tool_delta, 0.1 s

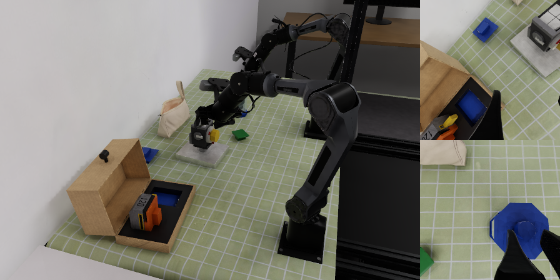R 126 598 1450, -47 86 20, 36 -2 93, 33. L -10 535 976, -49 75 45, 84 26 48, 62. Camera 745, 0 52 86, 100 0 0

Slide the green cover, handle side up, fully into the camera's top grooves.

R499500492500499500501 L524530522495503497501
